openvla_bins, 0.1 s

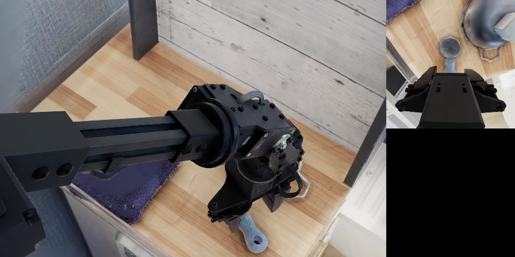R 61 86 569, 1 55 84, 88 -41 26, 45. Camera 576, 0 -55 -83

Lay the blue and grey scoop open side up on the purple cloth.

127 130 132 128 128 128 207
